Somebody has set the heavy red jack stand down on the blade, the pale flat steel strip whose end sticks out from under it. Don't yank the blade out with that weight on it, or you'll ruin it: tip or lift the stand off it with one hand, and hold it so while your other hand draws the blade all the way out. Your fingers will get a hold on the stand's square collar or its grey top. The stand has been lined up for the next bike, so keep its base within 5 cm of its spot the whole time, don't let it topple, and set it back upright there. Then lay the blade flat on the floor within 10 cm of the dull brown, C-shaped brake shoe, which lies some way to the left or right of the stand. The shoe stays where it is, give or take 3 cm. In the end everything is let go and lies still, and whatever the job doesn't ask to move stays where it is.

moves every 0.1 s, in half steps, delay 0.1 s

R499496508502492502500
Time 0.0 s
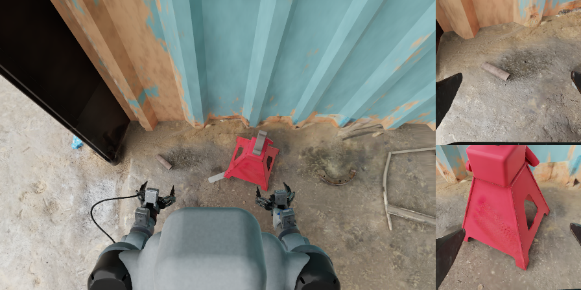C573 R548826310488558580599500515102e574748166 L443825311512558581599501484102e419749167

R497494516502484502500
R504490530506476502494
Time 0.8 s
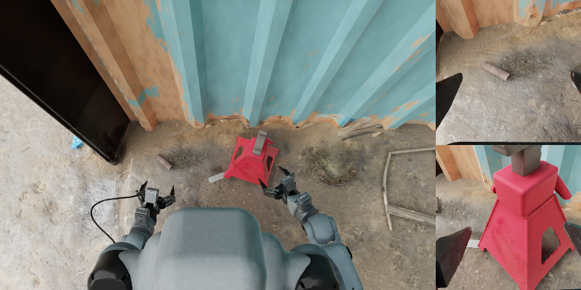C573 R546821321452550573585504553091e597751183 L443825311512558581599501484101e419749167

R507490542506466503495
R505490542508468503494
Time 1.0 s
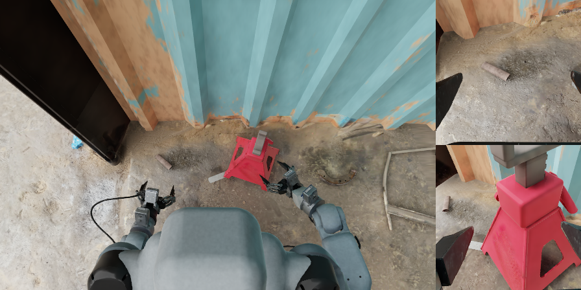C573 R546820325442547567577504564087e602752191 L443825311512558581599501484101e419749167

R503492540506468505500
R505492540506468505494
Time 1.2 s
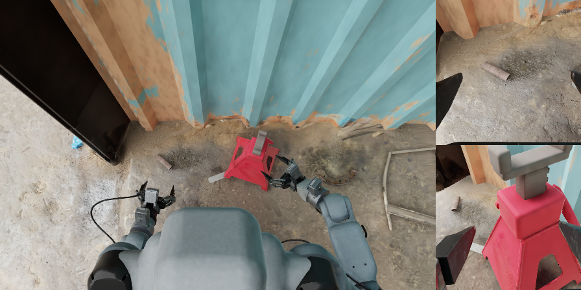C573 R545818329433544560568504573084e607754199 L443825311512558581599501484101e419749167

R507492542506468503495
R505494538504470504493
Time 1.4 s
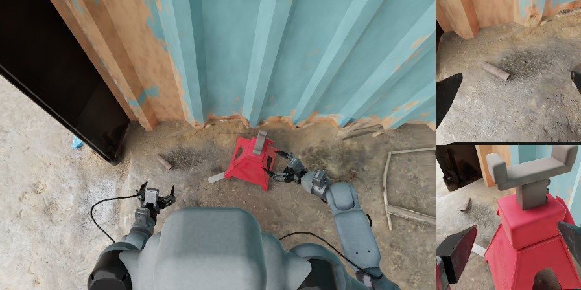C573 R545817332425541552558503581080e609755208 L443825311512558581599501484101e419749167

R505492534504476504495
R506494528504482504500
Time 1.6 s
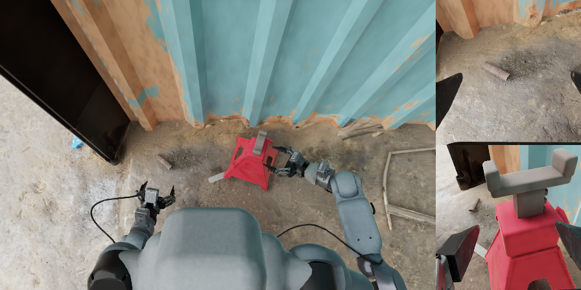C573 R545816336419539544549502587076e611757217 L443825311512558581599501484101e419749167

R505498518502490502500
R503500514502492500500
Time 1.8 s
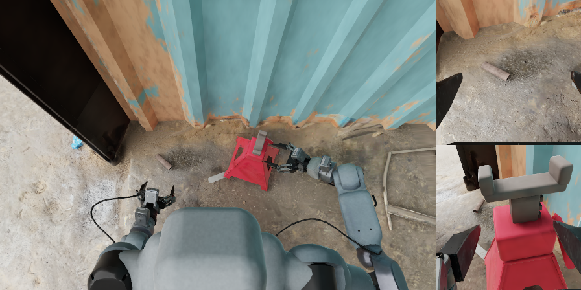C573 R545815338416537540544502590075e611758222 L443825311512558581599501484101e419749167

R499498510502488502500
R499496516502488502500
